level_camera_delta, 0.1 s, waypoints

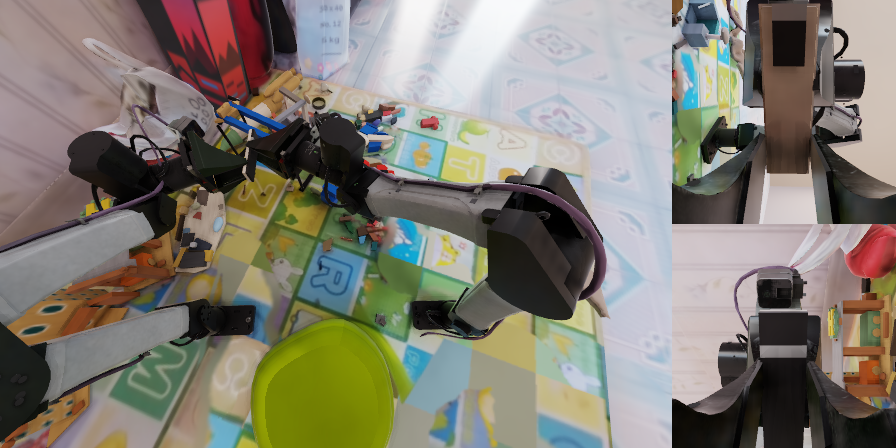R -157 322 282, -87 2 49, 1 100 -2, 30. L -179 321 240, 90 0 44, 0 -100 0, 30. Camera 571, 2 94 34, 100 -2 0

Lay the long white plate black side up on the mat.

R500499500500500500470 L500500500500500500540
